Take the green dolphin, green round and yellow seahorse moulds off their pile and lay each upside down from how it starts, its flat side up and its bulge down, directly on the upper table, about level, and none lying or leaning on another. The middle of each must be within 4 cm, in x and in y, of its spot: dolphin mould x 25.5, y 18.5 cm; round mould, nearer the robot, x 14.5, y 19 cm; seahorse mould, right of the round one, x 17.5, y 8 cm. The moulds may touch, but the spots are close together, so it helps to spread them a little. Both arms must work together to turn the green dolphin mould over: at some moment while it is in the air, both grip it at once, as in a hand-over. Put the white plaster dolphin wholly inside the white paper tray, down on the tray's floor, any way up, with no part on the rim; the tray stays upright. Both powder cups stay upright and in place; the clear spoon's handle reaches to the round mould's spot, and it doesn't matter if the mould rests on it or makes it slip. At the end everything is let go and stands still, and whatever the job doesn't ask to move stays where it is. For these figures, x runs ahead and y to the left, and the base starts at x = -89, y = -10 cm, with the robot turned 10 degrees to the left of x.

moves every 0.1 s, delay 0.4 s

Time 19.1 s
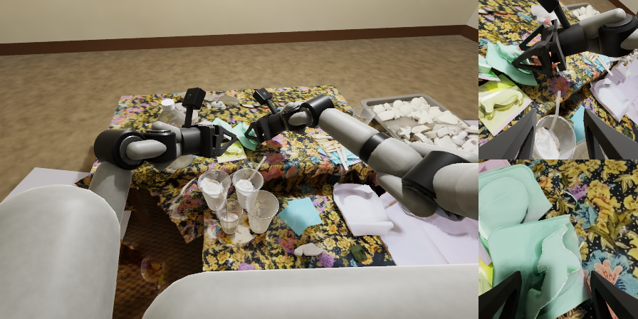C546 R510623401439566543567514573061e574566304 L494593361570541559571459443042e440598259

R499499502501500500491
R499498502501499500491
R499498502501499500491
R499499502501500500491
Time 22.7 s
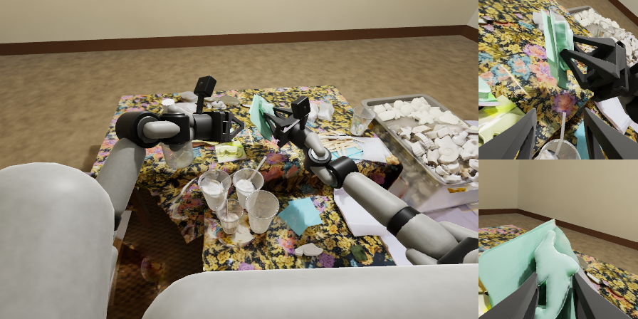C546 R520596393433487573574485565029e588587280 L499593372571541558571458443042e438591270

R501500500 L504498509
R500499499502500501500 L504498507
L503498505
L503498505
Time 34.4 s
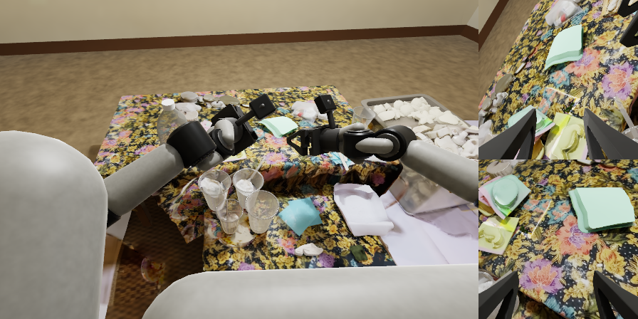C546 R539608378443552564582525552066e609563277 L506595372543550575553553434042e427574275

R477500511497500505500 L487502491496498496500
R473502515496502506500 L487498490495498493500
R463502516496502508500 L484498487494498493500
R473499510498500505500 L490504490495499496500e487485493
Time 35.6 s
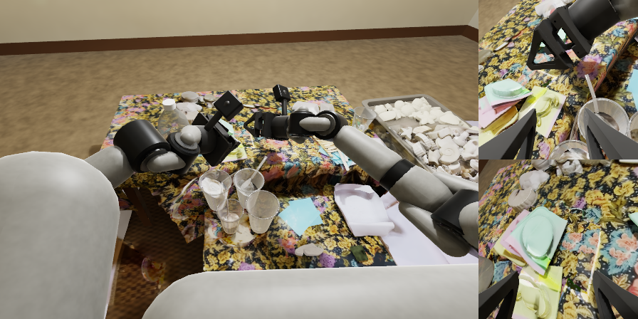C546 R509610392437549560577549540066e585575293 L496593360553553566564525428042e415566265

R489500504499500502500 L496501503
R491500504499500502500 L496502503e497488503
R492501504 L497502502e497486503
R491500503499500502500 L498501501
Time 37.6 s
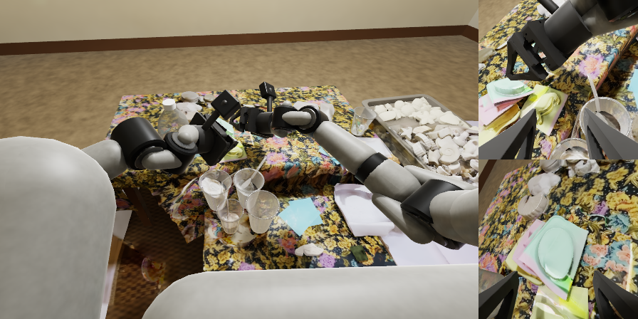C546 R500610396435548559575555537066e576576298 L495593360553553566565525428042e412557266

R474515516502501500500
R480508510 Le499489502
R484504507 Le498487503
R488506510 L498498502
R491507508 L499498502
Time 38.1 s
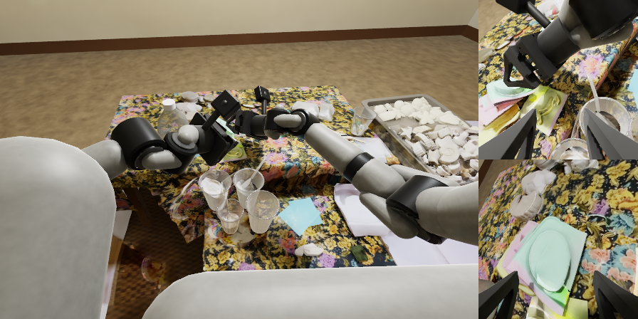C546 R496616400436549559576555535066e570575300 L495593360553553566565525428042e412557266

R493502505
R497499503501501500495
R499498502501501500495 Le499493502
R501499502501501500491 Le499494501
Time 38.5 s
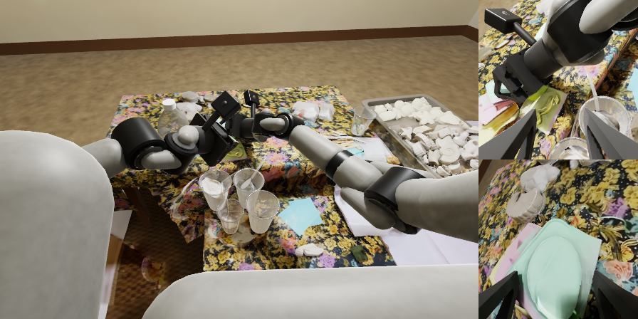C546 R489620402436549559575555536066e563574303 L495593360553553566565525428042e412554267

R501500502501501499491
R501499502501501499491
R501499502501501500491 L500502500
R501501501500500500491
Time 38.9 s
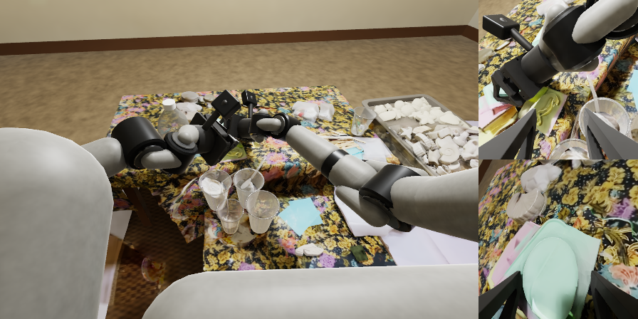C546 R488620403436549559575555536060e561574304 L495593360553553566565525428042e412553267

R501501500500500500491
R501501500500500500491
R501502500500500500491
R501501500500500500491
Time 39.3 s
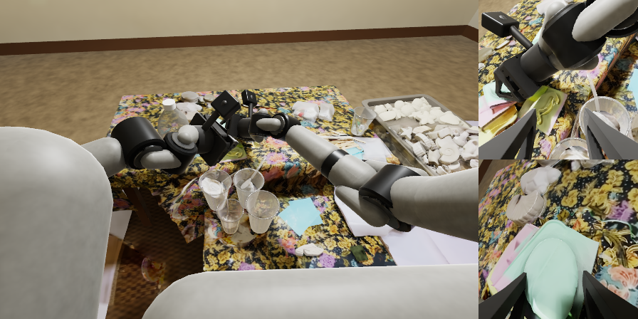C546 R488620403436548560576555536045e561574304 L495593360553553566565525428042e412553268

R501501500500500499495
R501501500500500500495
R503497500500500500495 L500501499498500497500
R505491499500500500505 L500501499497499495500
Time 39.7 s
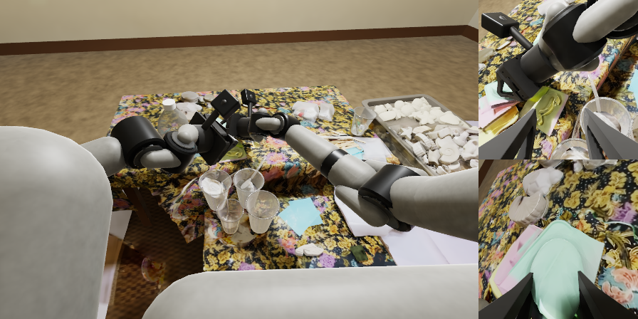C546 R487619403436548560575555536037e561574304 L495592360553553566565525428042e412552268

R511484497502499499500 L500502500493498491500
R513479495505498500500 L500501501490498488500
R518485492510496499500 L500502500489498486500e498493500
R519492489514494499500 L501502498488498485500e498492500
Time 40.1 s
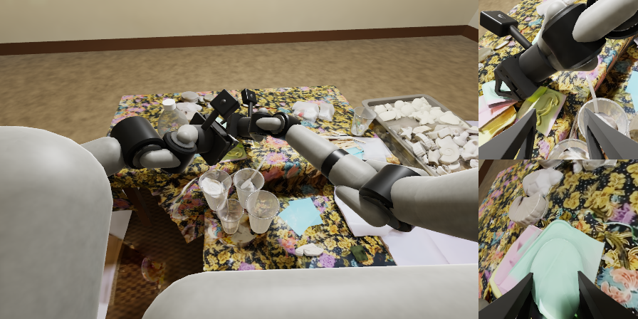C546 R488618403436548560576554537036e562574303 L495592360554552566566522428042e412552267

R520499487516492498500 L500502499488498486500
R522500487516492498500 L501499501489498485500
R521496487517492498500 L500499501489498485500
R519496487517492498500 L500501499488498485500
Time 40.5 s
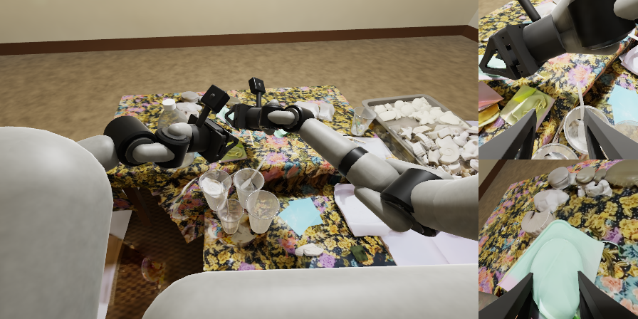C546 R494608402434541563574549546036e570574301 L495593360562550561571499429042e411551267

R518498486517492498500 L500502498487498484500
R518498486517492498500 L501501499488498484500
R518497486517492498500 L501501500489498486500
R518496486517491499500 L501501499490498486500
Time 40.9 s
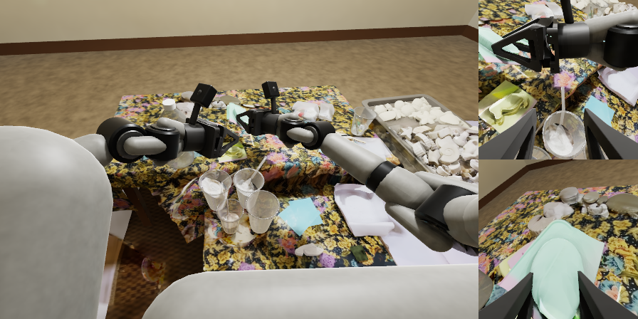C546 R502605399428526564569534564036e582575295 L496592360570545555570472434042e411550267

R518496486517491499500 L501501500493499490500
R521495489517493498500 L501502499495500493500e500500501
R522497490517493498500 L503500501498500496500e501500502
R521497489517492499500 L505499501
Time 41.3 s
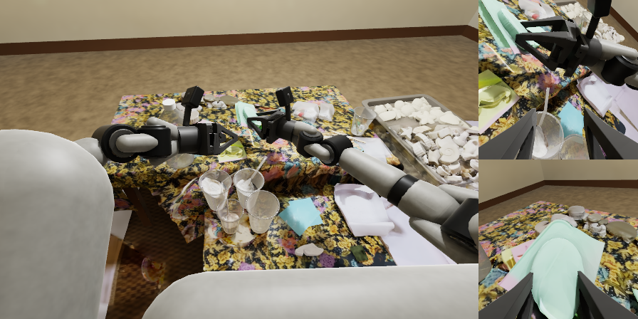C546 R509603394420511560561514578036e589576290 L495592359577538551563447443042e411551266

R520497488517493499500 L511494510
R519496488517493499500 L517494516
R516496489516493499500 L524492521
R513496492513494499500 L526492521
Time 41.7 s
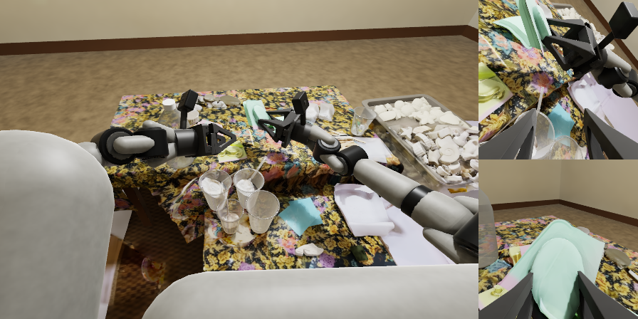C546 R517599389414497550551491586036e592578286 L495593360579534550560439448042e411552267

R506497494508496500500 L521492517
R503498497505498500500 L518494513
R501500498503498500500 L515496512
R501500498 L514497510
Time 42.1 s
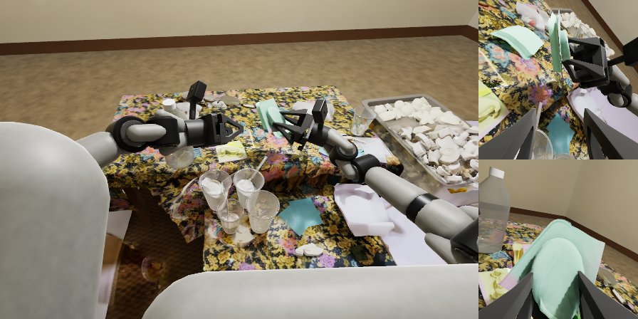C546 R526597385409488540542470586036e591580285 L500591367579534551560439448042e415556272

R501499499502499501500 L512496508
R501499499 L510498506
L508499504
L507499503
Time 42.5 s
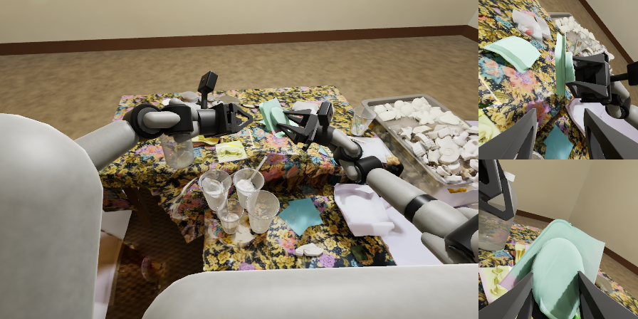C546 R527596384408486536539464585036e590580286 L506589373579533551559439448042e420559278

L507499504
L508499504
L508499504
L507500502
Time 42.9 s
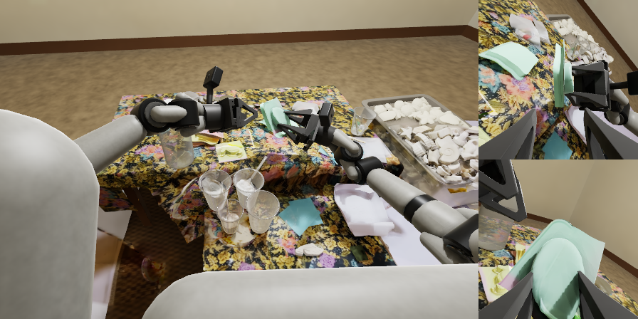C546 R528596384408485535538462584036e590581286 L508588376580533551559439448042e422560281

L505500501
L503501499
L502501499
L502501499
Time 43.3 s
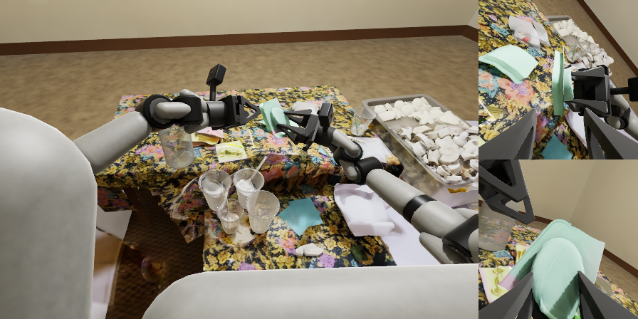C546 R528596383407485535538462585036e589581286 L510587378580533551559439448042e424561283

L502501499
L502501499
hold
hold
hold
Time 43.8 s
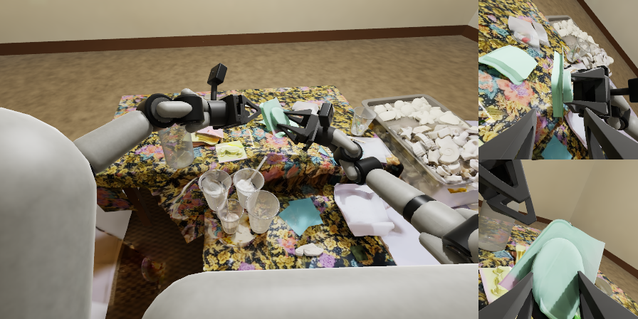C546 R528596383407485535538462585036e589581286 L510587378580533551559439447042e425561284

L507503504498501501500
L513505509496501501500
L519504514496501501500
L523505515496502501500
L517503510
L510501505
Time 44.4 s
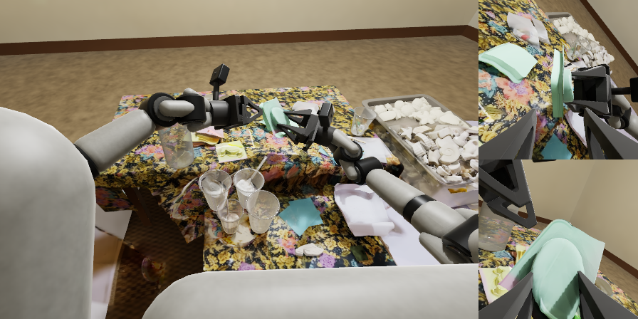C546 R528596383407485535538462585036e589581286 L512589379580535549559438448042e426561285

L503501502500500500495
L500502501499499500495
L500501500500500500491
L500501500500500500491
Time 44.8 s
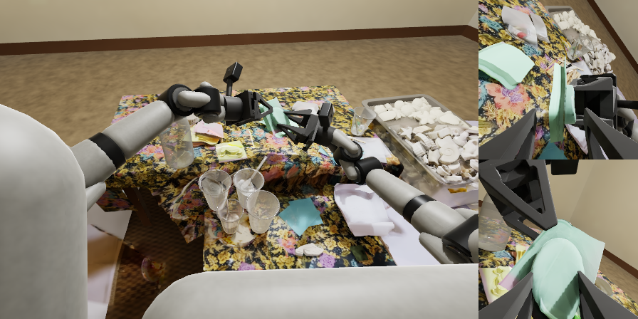C546 R528596383407485535538462585036e589581286 L519590384580538546559436450042e433562292

L500501500500500499491
L500501500500500499491
L500500500500500499491
L500501500500500500491
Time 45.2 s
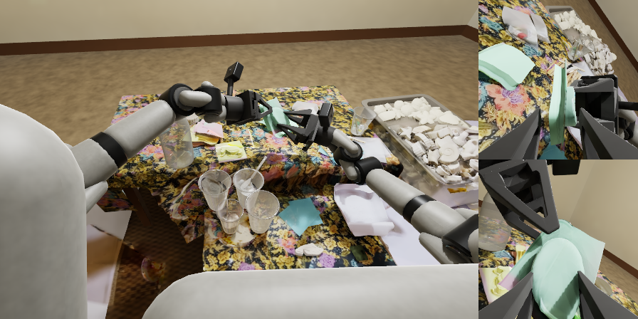C546 R528596383407485535538462585036e589581286 L519590384580538546559437450032e434562292

L499501500500500500491
L499501500500500500493
L500501500500500500495
L501500500500500500495
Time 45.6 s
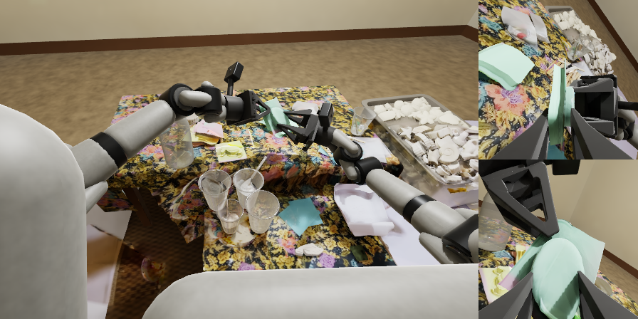C546 R528596383407485535538462585036e589581286 L519590384580538546559437450017e434562292

L501500500500500500495
L500500500500500500495
L500501499500500500495
R500501500501500500526 L500501500500500500506
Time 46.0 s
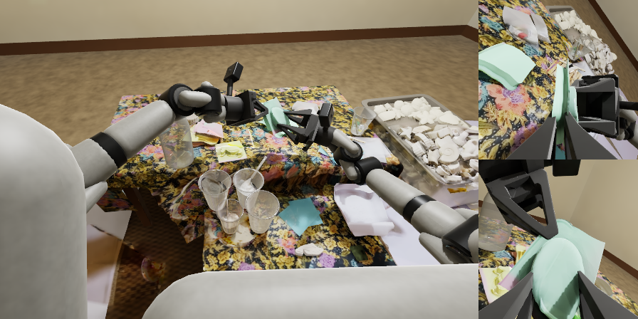C546 R528596383407484534538462584036e589581286 L519591384580538546559437450006e434562292

R500500500501500500526
R500502500500500500516
R499502499
R499502499
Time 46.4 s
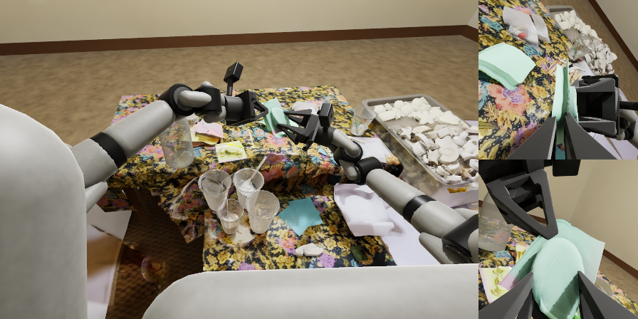C546 R528595383407484535538462584041e589581286 L519591384580538546559437450006e434562292

hold
hold
R506502497
R513503495 L500501500501501501500
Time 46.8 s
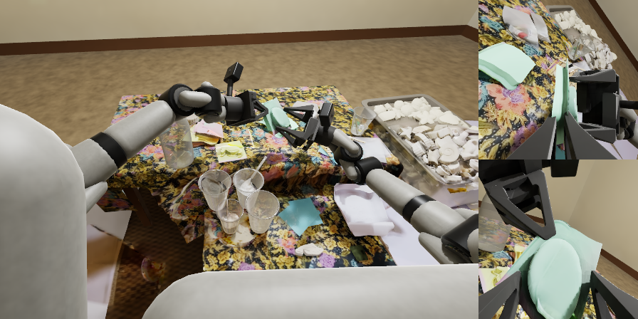C546 R528595384408484535538462584061e590581285 L519591384580539546559437450006e434562292

R525507490498501499500 L500502500505503504500
R533507487497503498500 L500502499508505507500
R533507487492507496500 L500503499511506510500
R529508489488510495500 L499503500513507512500
R524510488486510494500 L499502500514508512500
R523511489485511494500 L499501500514508512500
R522511489484512493500 L499501500514507513500
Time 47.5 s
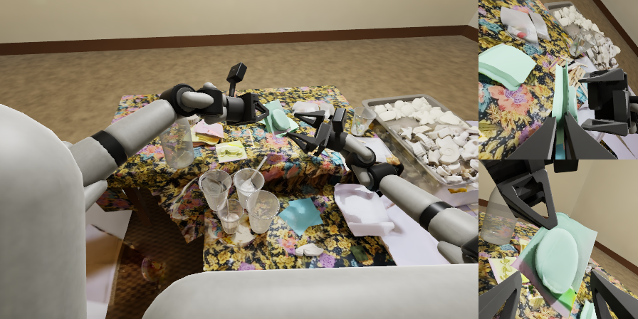C546 R537597380408486538540464584061e596579281 L519592384579541545561444443006e434561292

R522509489485512493500 L500501500514508513500
R522509489485512493500 L500501500514508512500
R522509489485512494500 L499501500514508512500
R521508489485512494500 L499502499514508512500
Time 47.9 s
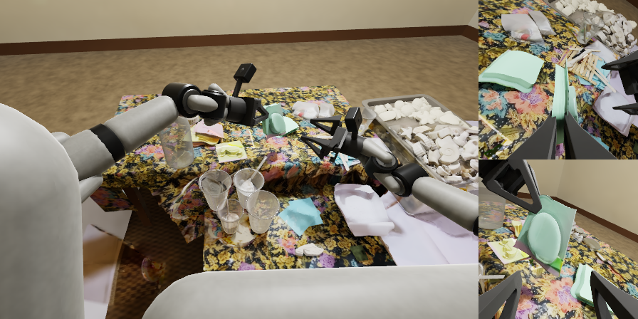C546 R546599377415502553551477583061e609568273 L519593384576547545562467429006e433557293

R522505491485512493500 L499502500515508512500
R522503491485512493500 L499502500514508512500
R522504491486512493500 L499502500514508513500
R520504491487511494500 L500500500514508513500
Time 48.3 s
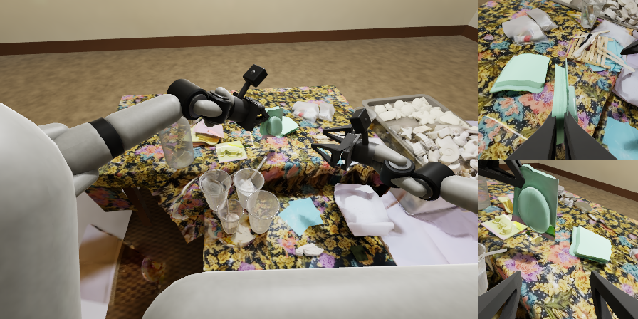C546 R554604372426522564564490576061e617554268 L519595383572552546557493418006e433553294

R518504492488510495500 L500500500514508512500e499497500
R513502494492507496495 L499501500514508512500e499497499
R508501497495504497495 L499503499514508512500
R504501498497502499492 L499505498513508513500
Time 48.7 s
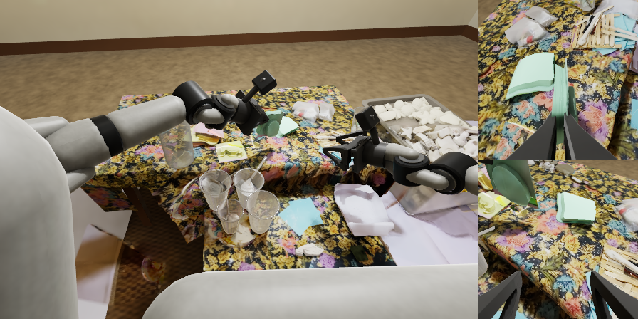C546 R562606368441542569576499566061e619542266 L519596383567556548546519413006e433550294

R502500499499501500495 L499500501514508512500
L499501502515508512500
L498504501514508513500
L498507501514507513500
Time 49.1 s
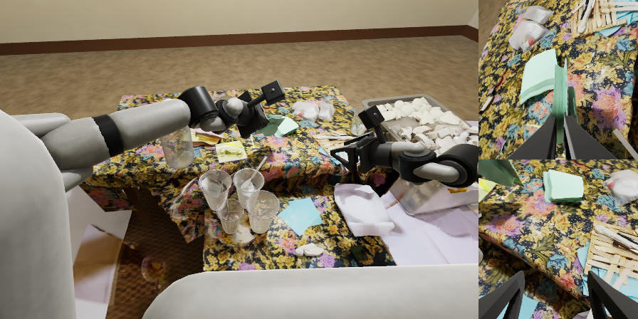C546 R567607367449552569581502559055e620537265 L519598383562559551531542415006e433548294

L498508503515507512500
L499511502514508512500
L501513500514508512500
L501511502515508512500
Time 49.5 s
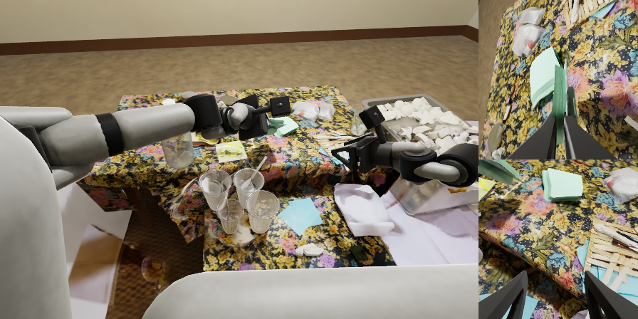C546 R567607366449552568581502559050e620536265 L520599382558560555511562422006e433545295

L502512501514508512500
L501512501513507511500
L502512501513507511500
L501514502510505508500
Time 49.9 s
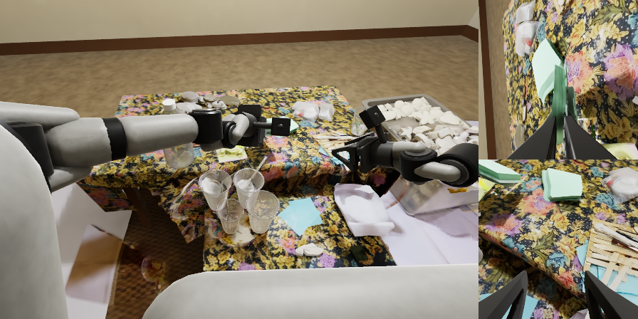C546 R567607366449552568581502558050e620536265 L519605382553559561490575435006e435544295

L501514502507504505500
L500513502504502502500
L501513500
L502510498
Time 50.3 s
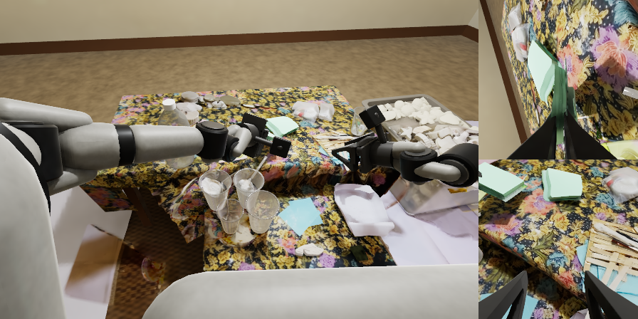C546 R567607366449553568581502558050e620536265 L519610381550557565471582450006e437545297

L502504499
L501501500501500500540
L500501501501500500540
L501501500501501500535
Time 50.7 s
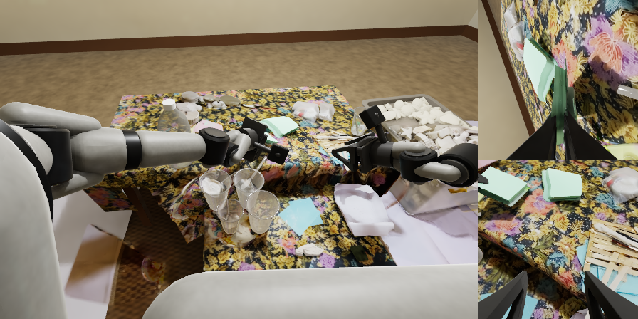C546 R567607366449553568581502558050e620536265 L519614382549556567467583455006e439546297

L500502500501500501516
L500502500500500500506
hold
hold
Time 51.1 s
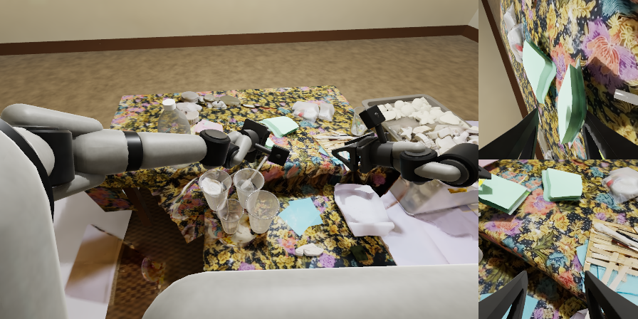C546 R567607366449553568581502558050e620536265 L519614382550555567467583455043e439547298

hold
L497500497
L495498494
L489491487499499499500
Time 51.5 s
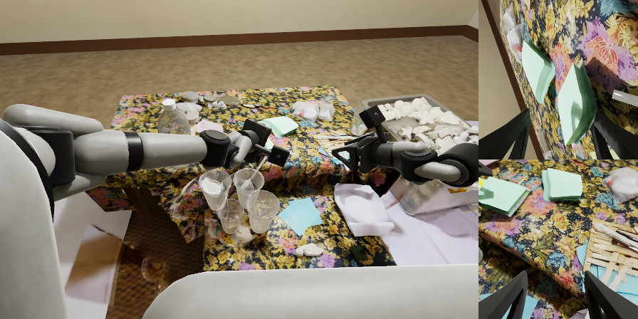C546 R567607366449553568581502558050e620536265 L519615382550555567467583456053e439547297

L484485481498498498500
L480475484497497495500
L479470487495495493500e473484481
L484479490496496495500e480490485
L484486491494495492495
L481489488491493489495
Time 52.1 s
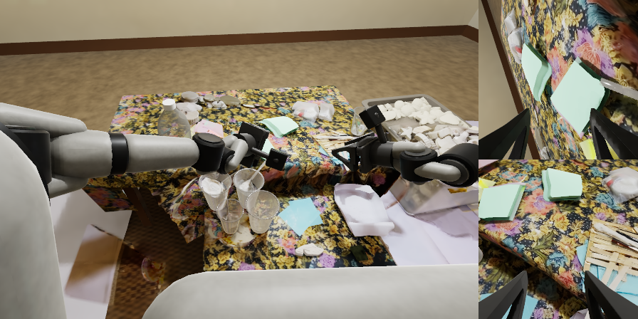C546 R567607366449553568581502558050e620536265 L517611375551556565470583453053e434544294

R498501501 L478493485489492486491
R496501501500498499500 L479495489490492486494
R485501504499493497500 L478499488489492486500
R474501508499489496500 L479500487489492485500
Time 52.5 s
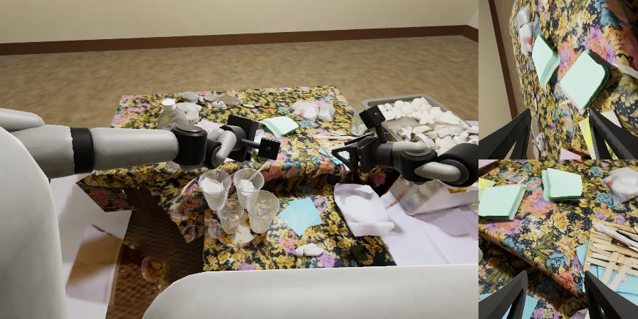C546 R567607366449553568581502558050e620536265 L511603371553555565483582445050e426539288

R466499512499486496500 L481498489490493486500
R464498514499485496500 L482499490491493488500
R471498512500488496500 L487498492493495491500
R470498512500488496500 L487498491493495491500
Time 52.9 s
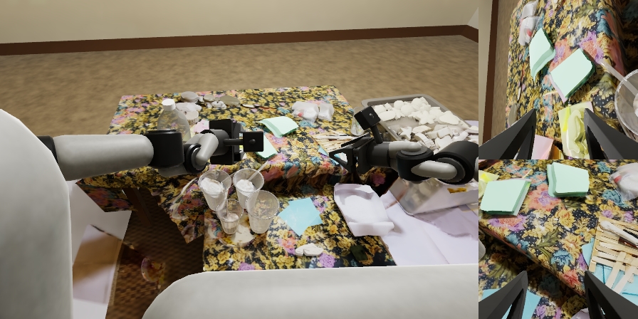C546 R563609366447556564578502563050e619538266 L503601365558552563507573433043e420537281

R468500513499486495500 L486497491492494489500
R470498512499488497500 L487498492494495491500
R469497511500488497500 L486499492494495491500
R467502510499486495500 L486497491492494489500
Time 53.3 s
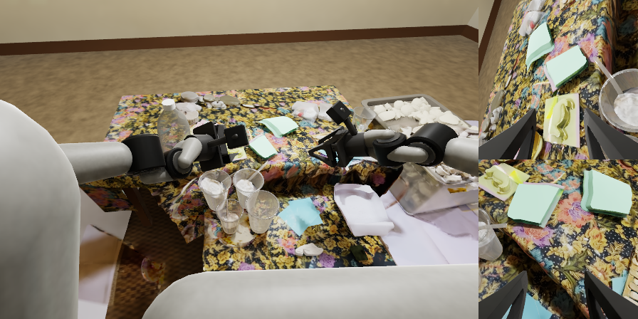C546 R550609369440561552565499576050e616546272 L497600361561550562524562426043e416536275

R470502509498488496500 L487498493493495491500
R468499510499487497500 L488498493494496491500e493499487
R467500511499485495500 L488497491493495490500
R470501509498488496500 L490501490493496492500
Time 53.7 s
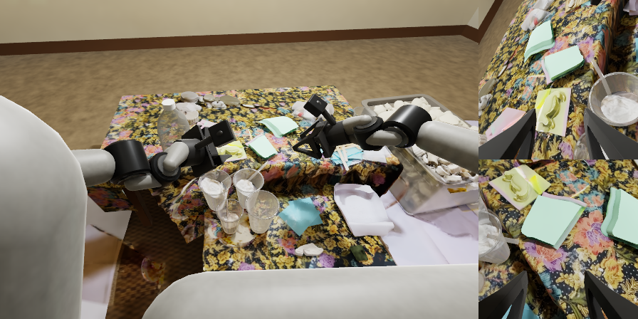C546 R539609373436565540550496586050e611551280 L492600358563547562539550423043e414535270

R467498509499488496500 L492501493495498495500
R467500511499486495500 L496500494496499495500
R470500509498488496500 L497499495497499496500
R473499508499490497500 L499500496
